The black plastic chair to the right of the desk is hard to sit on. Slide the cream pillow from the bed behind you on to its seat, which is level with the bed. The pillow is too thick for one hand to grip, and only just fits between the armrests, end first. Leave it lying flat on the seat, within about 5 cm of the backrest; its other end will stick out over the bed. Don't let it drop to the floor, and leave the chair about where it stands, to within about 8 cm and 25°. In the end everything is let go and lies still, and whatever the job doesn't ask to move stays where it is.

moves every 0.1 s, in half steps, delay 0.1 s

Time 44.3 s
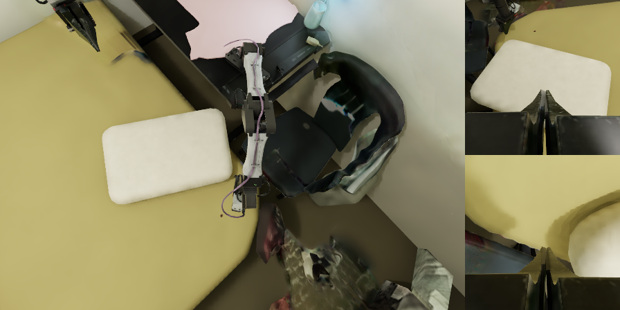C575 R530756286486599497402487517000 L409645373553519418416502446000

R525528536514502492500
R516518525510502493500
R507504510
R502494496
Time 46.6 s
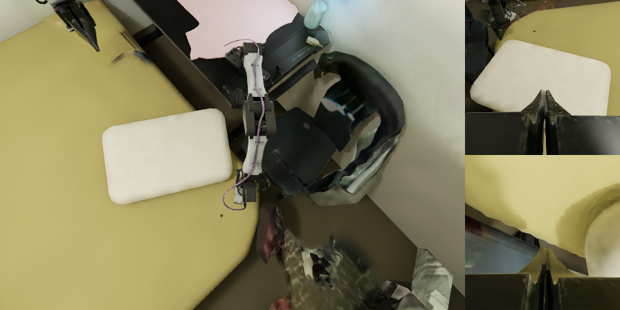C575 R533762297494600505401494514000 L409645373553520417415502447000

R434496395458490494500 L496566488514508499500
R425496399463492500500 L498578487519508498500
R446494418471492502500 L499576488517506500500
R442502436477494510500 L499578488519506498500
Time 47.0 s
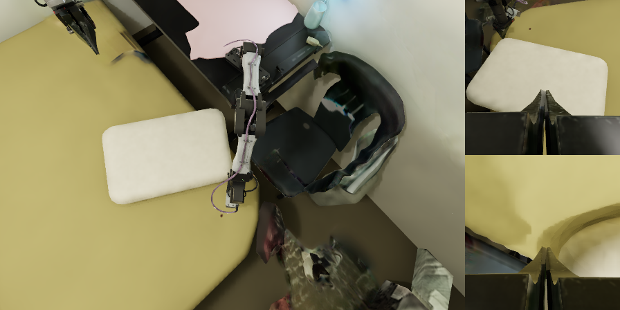C575 R523762288498600490401499513000 L408648372550521416414502450000

R434514462483494518500 L500578490519506498500
R422520479491496532500 L501584492519508498500
R407522489495500544500 L501588492522508499500
R417522522508502544500 L505590494522508499500
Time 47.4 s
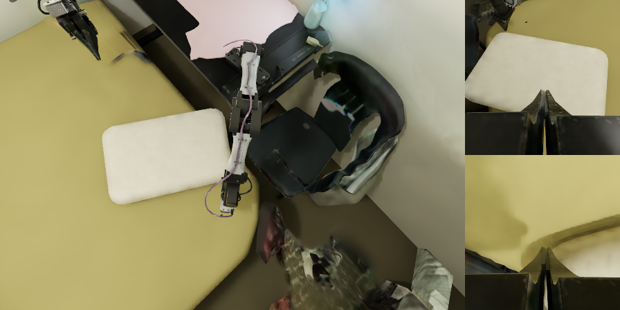C575 R515760282490598484401492511000 L406654370546525415412504453000

R436524558519502538500 L506594495522508499500
R456528558518502527500 L510580497519504498500
R473528580522502519500 L513582500519504498500
R481522592525502514500 L513584500519504498500
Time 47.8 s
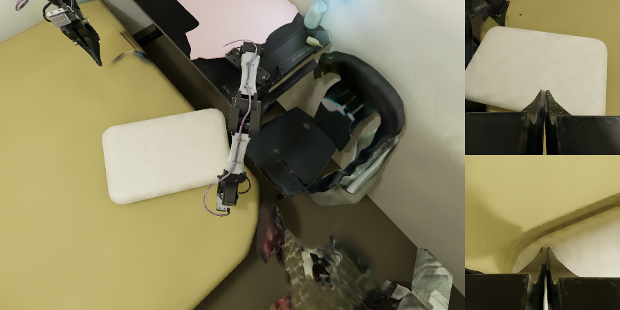C575 R509761286479597488403481511000 L405659369543529414410506457000

R483514578521502512500 L514580502519504498500
R484502579522502513500 L514584502520504500500
R483490578520502513500 L512588503520504500500
R483488565517502512500 L514580505519502498500
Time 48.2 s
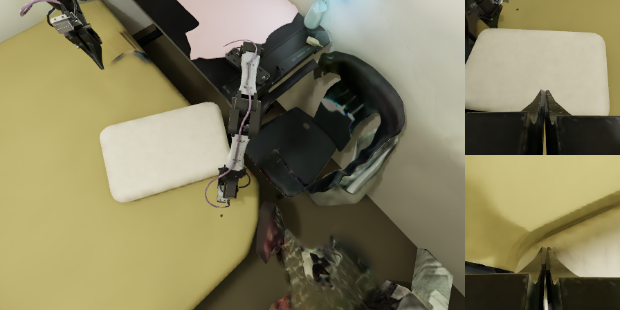C575 R510764298478598499403479509000 L404663369541531414409507459000

R484488569517502512500 L512586506520504500500
R484488572518502514500 L512590506522504499500
R484486562515502514500 L515584506519502498500
R481488569516504515500 L513588508522504499500
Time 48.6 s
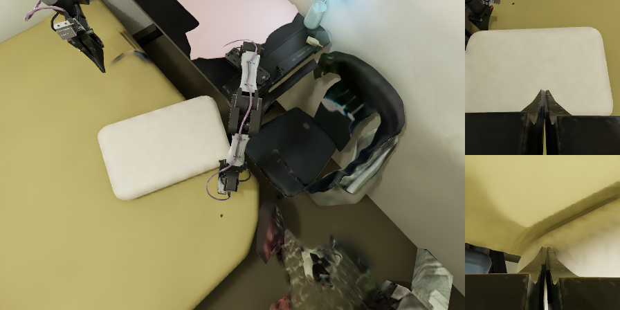C575 R510764311477597509403477507000 L404668368538535415408508462000

R481488574516504515500 L514590509522504499500
R481486562514504515500 L514582509520504500500
R479474553509502516500 L514588509520504500500
R479462546503502518500 L514592512522504499500
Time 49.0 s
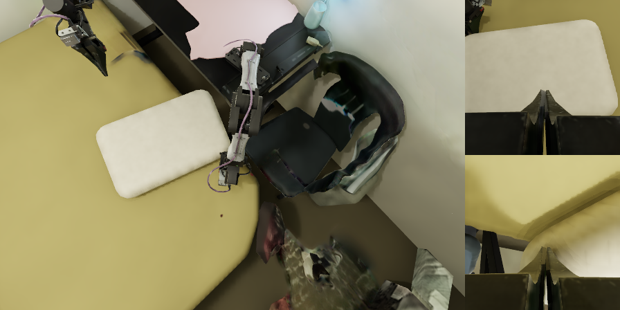C575 R511764321476596516403475505000 L404672368536538415407509464000

R480432527499502516500 L512596513523504500500
R481414502494500515500 L511596514523504500500
R480414480490500513500 L512590513520504500500
R480414467490498510500 L514588515522504499500
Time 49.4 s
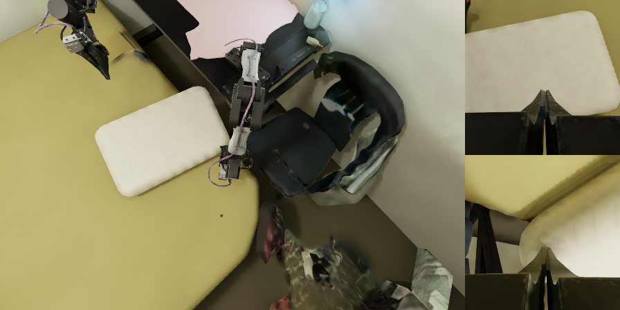C575 R510755324474595516404473506000 L403677368534541415406509467000

R483422470493498508500 L515588516522504499500
R486430481496496505500 L515586516520502500500
R488452497502498506500 L515578516518502501500
R487468492502496503500 L515574516517502500500
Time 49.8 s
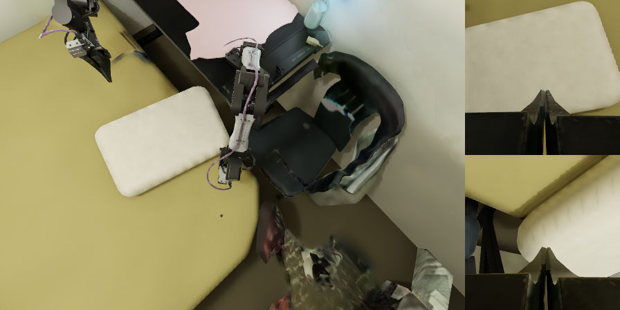C575 R509744316473596507404472508000 L403682368532544416405510469000

R486482488502496503500 L515572516517502500500
R484484479 L515572516517500500500
R483484470500496503500 L515572516517500500500
R484488472498496501500 L515570516517500500500
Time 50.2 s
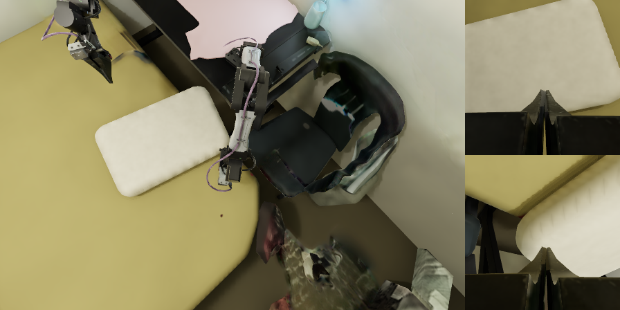C575 R509741314473596506404472507000 L402684369531545416405510471000

R485494484 L516568518517500500500
R487496490501496502500 L518566517517500500500
R488498487 L518568517517500500500
R489500486 L518568517517500500500
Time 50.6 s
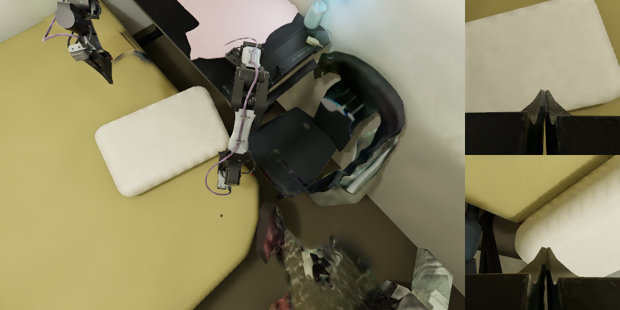C575 R508740310473596504404472507000 L402685369530546416405510472000

R489500486 L516568518516500498500
R491504494 L516564518516498498500
R493510508 L516562518516498498500
R492512513507498500500 L518560517514498499500
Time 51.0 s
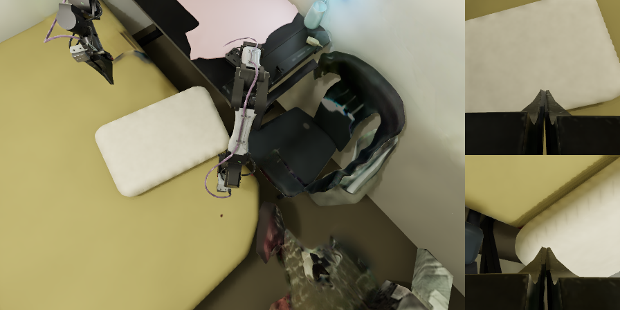C575 R507738307472596502404472507000 L402686369529547417405510472000

R494512512 L516560515514498499500
R493512510 L515552516514498499500
R494512509 L510534513510500500500
R496512508 L503512508
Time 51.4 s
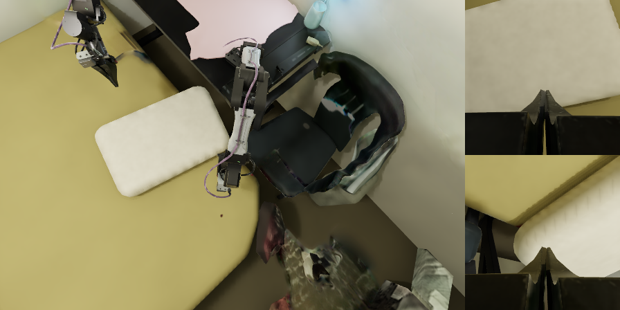C575 R507738307472596502404472506000 L404693371530551419405512472000

R499510508
R500506507
hold
hold
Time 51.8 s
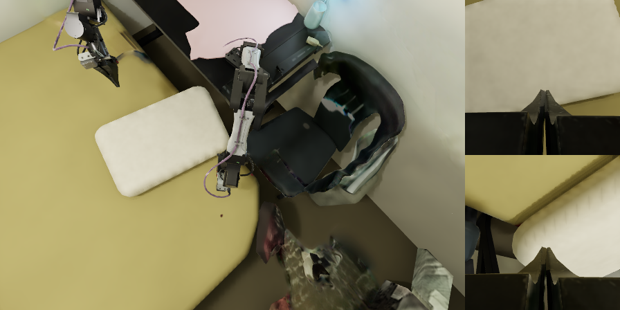C575 R507740308473596504404472505000 L404694371530552420405512472000

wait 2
L499496498
L490524500504504502500
L481554502510510503500
L474582502515514506500
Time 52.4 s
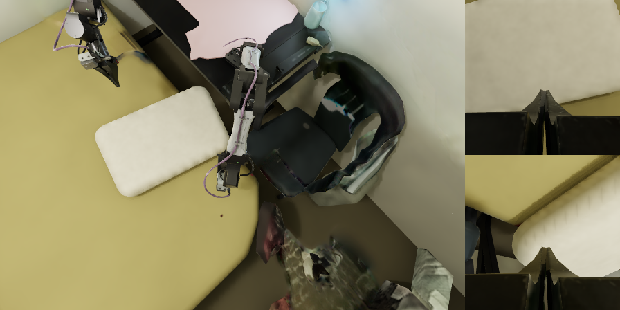C575 R507740308473596504404472505000 L404695371529553420404512473000

L477570502512512503500
L473564500511514504500
L470556497509516506500
L463568498510518507500
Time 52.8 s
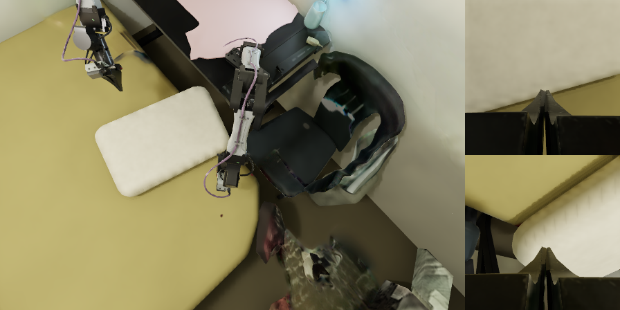C575 R507740308473596504404472505000 L401709374523562425403512481000

L471552494508514507500
L467550492506516508500
L463544490504516509500
L460556493507518510500
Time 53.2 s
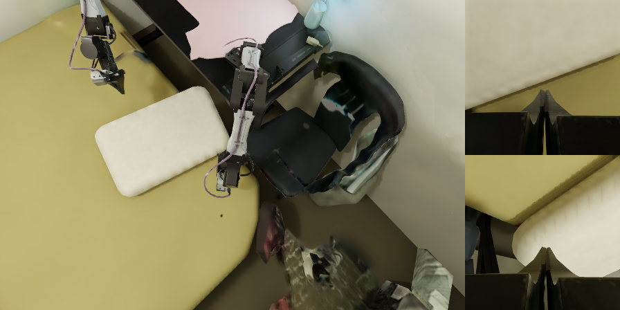C575 R507740308473596504404472505000 L398720378515569429401510488000

L466542491505514506500
L465548496505516506500
L462550499506516508500
L458562501507518510500
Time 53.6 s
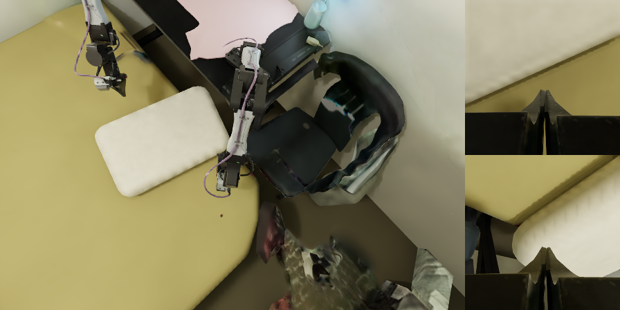C575 R507740308473596504404472505000 L396729380510573433400507493000

L465544496504514509500
L466548498503514508500
L464550495502514509500
L464556495502514509500
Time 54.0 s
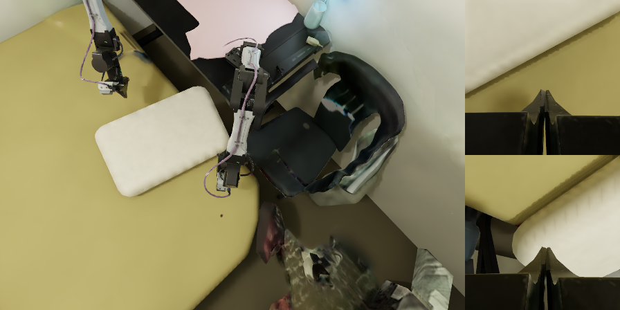C575 R507740308473596504404472505000 L393740384502578438400503500000

L470570490499510506500
L474572482495508504500
L478554471490506503500
L485554466487504502500
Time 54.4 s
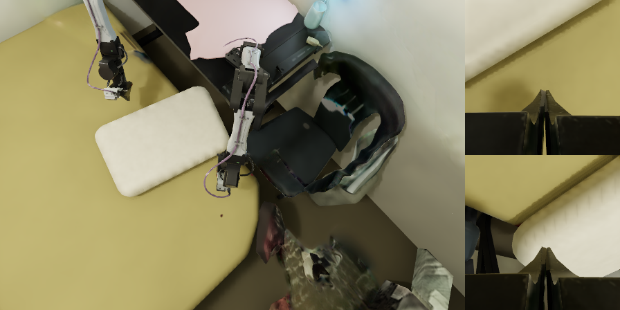C575 R507740308473596504404472505000 L391753387500581442400501502000

L491556462487502502500
L492544459484502502500
L516526451484498502500
L539508441481492502500
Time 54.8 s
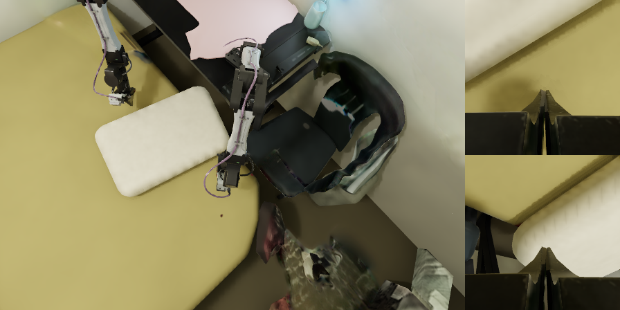C575 R507740308473596504404472505000 L391764386499581441400501502000

L544492432481492502500
L561486432480488500500
L568488437480488500500
L553494448484490499500
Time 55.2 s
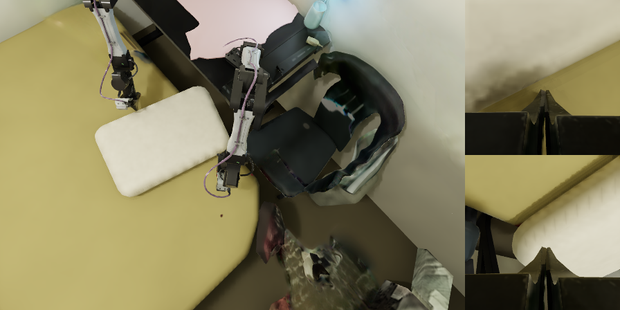C575 R507740308473596504404472505000 L399764379502577436400501497000

L557496450483490500500
L562494446479488498500
L560488443479488498500
L577480435475486496500
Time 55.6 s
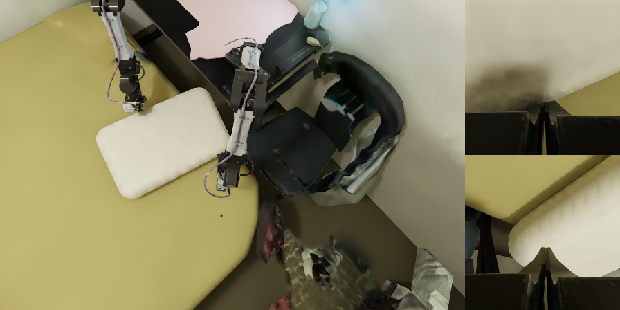C575 R507740308473596504404472505000 L408767374505574433400499492000

L585474427469484496500
L576472431469486496500
L579472431468486494500
L575472434467488492500
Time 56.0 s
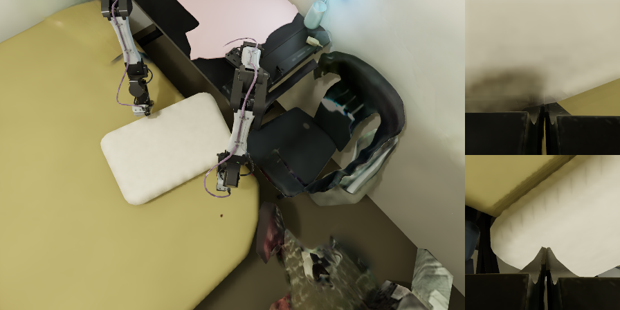C575 R507740308473596504404472505000 L417767369509570429401499486000

L570468430467488492500
L553466443471490494500
L548462447472492493500
L545462449472492493500
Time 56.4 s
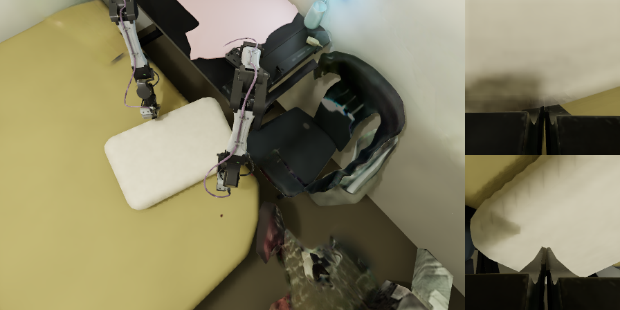C575 R507740308473596504404472505000 L425768364513564424402499482000

L545462446472492493500
L543462450474492492500
L542462456475492494500
L537462460478494494500
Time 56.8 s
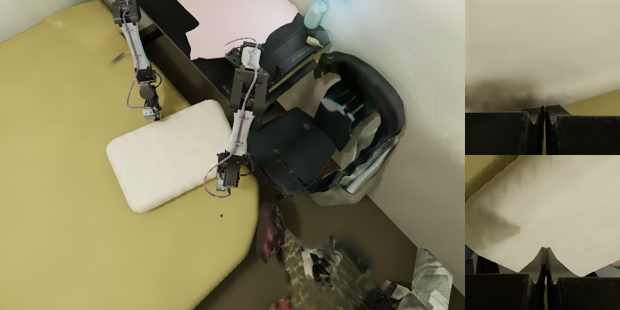C575 R507740308473596504404472505000 L428768361515560421402499480000

L536462461478494494500
L536464461478494494500
L535464464481494494500
L530464467484494495500
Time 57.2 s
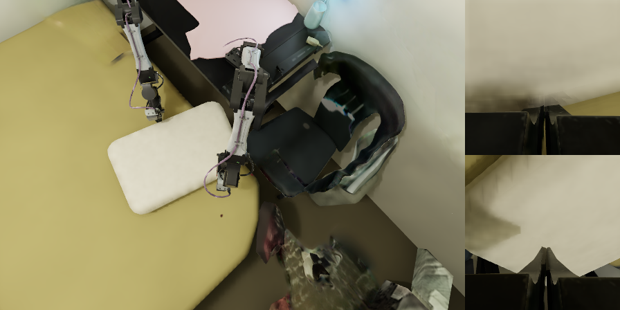C575 R507740308473596504404472505000 L431768359517557419402499479000

L524466472486494495500
L521466474486496495500
L519466476486496495500
L518466477486496495500
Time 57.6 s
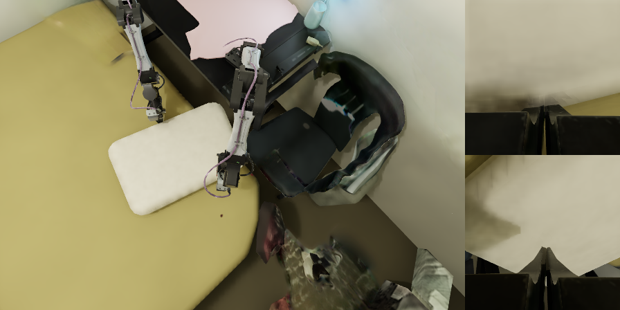C575 R507740308473596504404472505000 L432768358518556419402499478000

L518466477486496495500
L518468477486496495500
L516468478486496495500
L513472480488498497500
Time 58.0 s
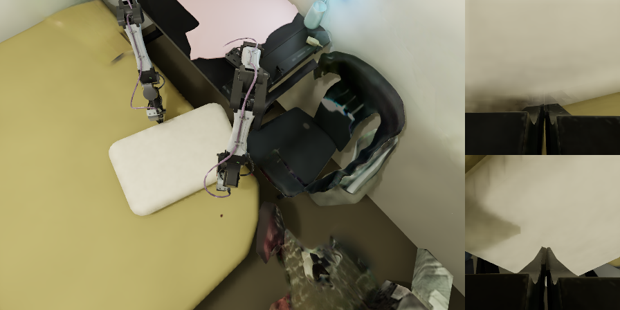C575 R507740308473596504404472505000 L433767357518554418402499478000

L506480485490498497500
L503486490
L500492493
L496498498
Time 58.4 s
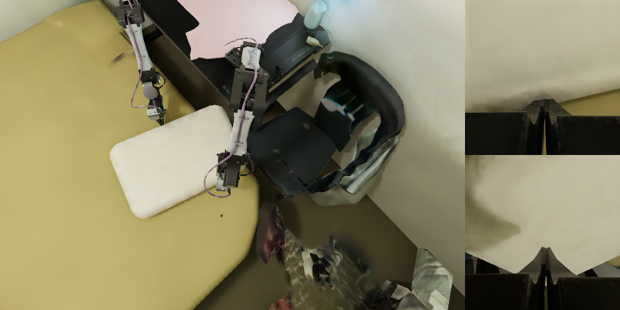C575 R507740308473596504404472505000 L435764355520550416403500477000

hold
L496502501
L496504501
L496504501
L496504501
L496502501
L496504501
L496504501
L496502501
L496502501
L497504502
L497504502
R495528504496500505500 L495482524510500503500
R491556512493500508500 L491462544519502506500
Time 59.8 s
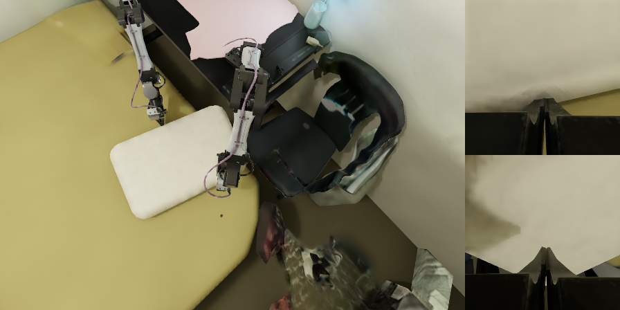C575 R506740308472596504404472505000 L435764355520550416403500477000

R489572516493500510500 L491446554523502508500
R496570518496500505500 L495390516510500503500
R503556508496500501500 L496360491
R506542498495500496500 L491360492498498497500
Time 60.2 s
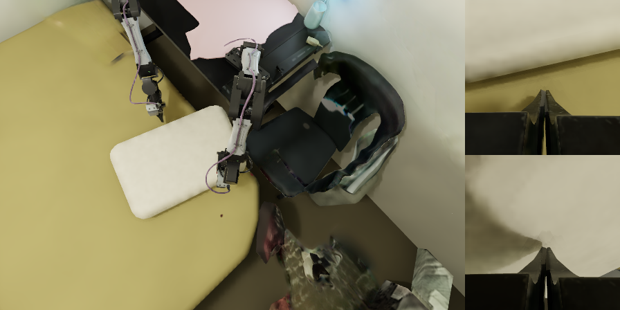C575 R506751313470595504405469505000 L433758364519560422403500476000

R506528495495500496500 L492404499
R512534499495500494500 L485420504503496498500
R516542498496500491500 L476426508503496498500
R520550497494500489500 L468416514506496498500
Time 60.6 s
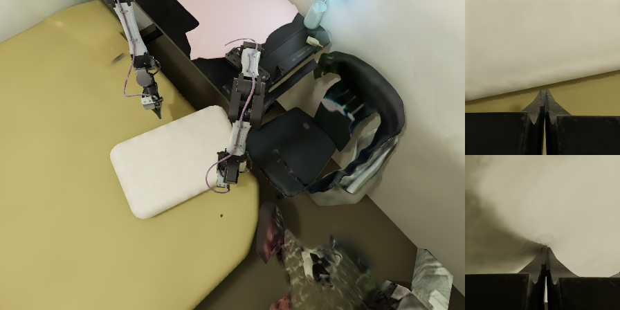C575 R506752313470595504405469505000 L434744362523557421403502474000

R519548498494500489500 L474420505
R522544483489500488500 L478406497499496498500
R525542466482500486500 L478406504500494497500
R529538451476500485500 L475408514503492498500
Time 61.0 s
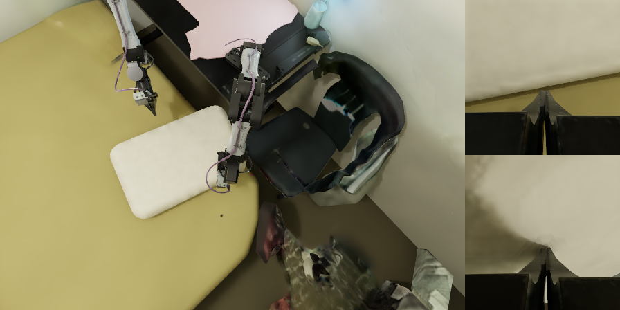C575 R506752313470595504405469505000 L431734360525553419404504473000

R526538451476500485500 L475428514504494499500
R531536434472500483500 L475424514502494499500
R536536421467498482500 L474424519503492498500
R541534404464498482500 L474416522503490498500
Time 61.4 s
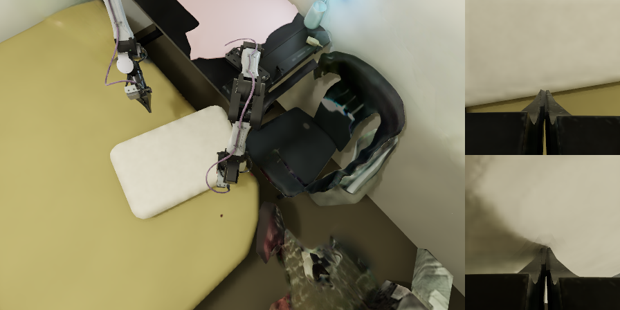C575 R506752313470595504405469505000 L428721359529549418405506470000

R541532404463498480500 L478428517504492499500
R550534393463500480500 L476422518502494499500
R560534383460500477500 L476422525502492499500
R569536371460502477500 L473418530503492498500
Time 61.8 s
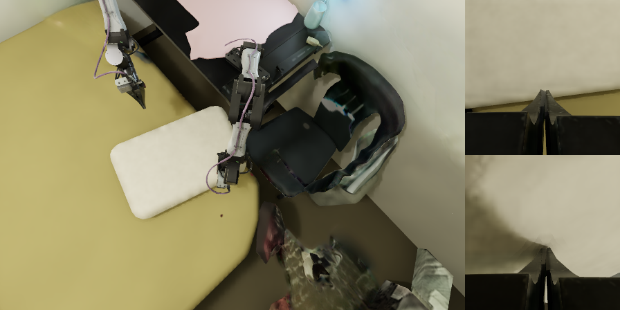C575 R506752312469595504405469504000 L426710357533545417406507467000

R567536383459502476500 L476434525504494499500
R577538385460504470500 L475428526503494500500
R586540391462508466500 L474428532503492500500
R595542387464510462500 L473422538503490500500
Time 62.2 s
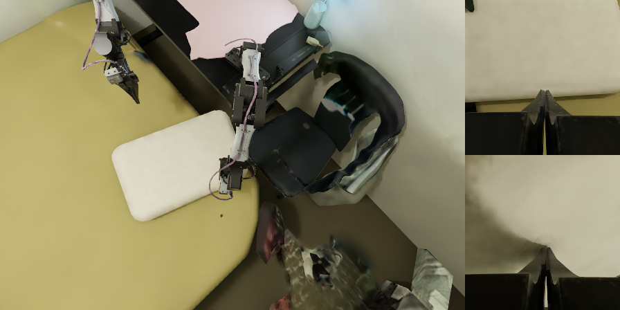C575 R508752305468595501405468505000 L423698357536540416407508464000

R592542396465508464500 L477438532503492500500
R586542411465506464500 L482460529506494501500
R597546415469506458500 L484460535506494501500
R609550411471508452500 L481450542506492501500
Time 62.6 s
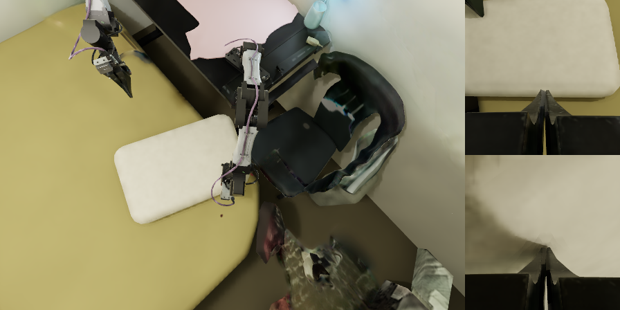C575 R511752299469595499405470508000 L421688357539535415408507461000

R608548414472508453500 L482452539506494501500
R621550412472508449500 L475428534500494500500
R615552427473506450500 L481448532
R626554428476508448500 L480446540503494500500
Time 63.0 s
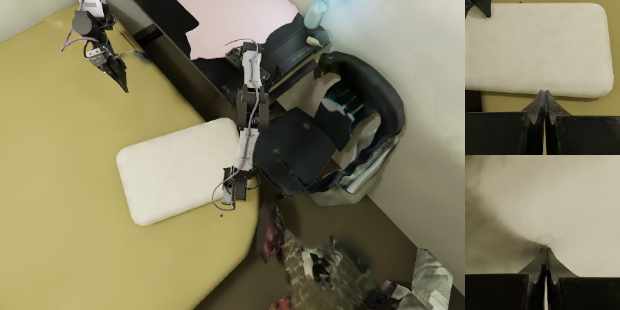C575 R514752293473596498404473511000 L419680359542532415410507458000

R639556431478508444500 L476438545503492500500
R633556441479506448500 L481454544506494501500
R643558443481506444500 L477440542503494500500
R630560457483506448500 L484464539506494501500
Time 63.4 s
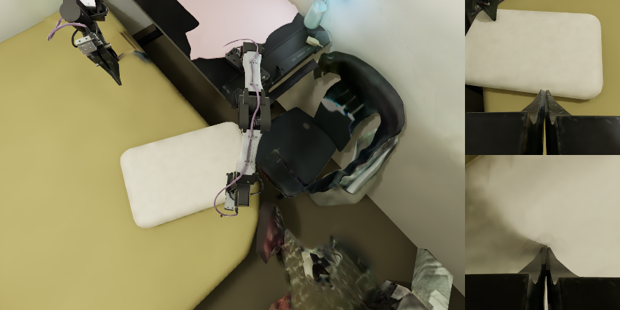C575 R519752287478597495403479514000 L416670360544528415411506455000

R618560467486504451500 L489484538508496501500
R630560473487506450500 L485474544506494501500
R645560474489508446500 L479454553503492500500
R640560477489506448500 L480454547503494500500
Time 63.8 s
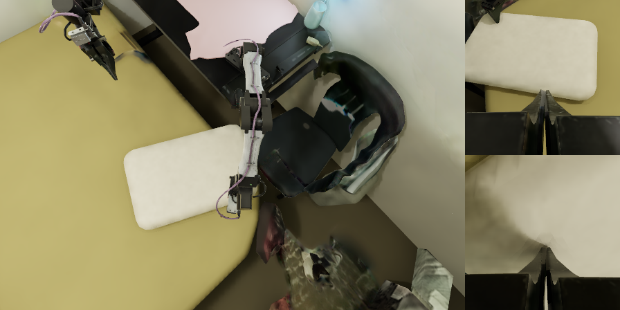C575 R523752283483598493403484517000 L415666362547526415412505453000

R631558485490504450500 L484460539
R637560490492504449500 L486456541503496500500
R627562493494504452500 L493478540507496502500
R642560493496504448500 L484460549504494502500
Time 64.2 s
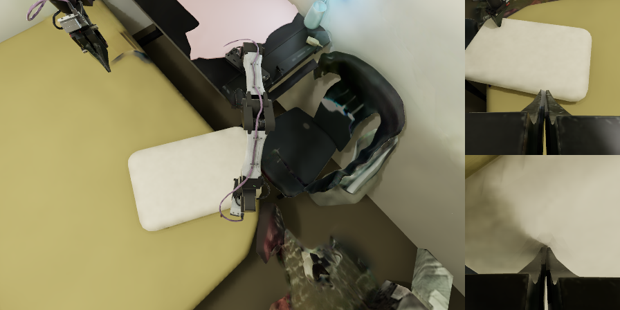C575 R529752280489599490403491520000 L413657364549521415413504451000

R633560501497502452500 L485468546504496502500
R642560506497504450500 L481458552503494500500
R644562512500504450500 L482456553501494502500
R631562515502502453500 L486472548504494502500
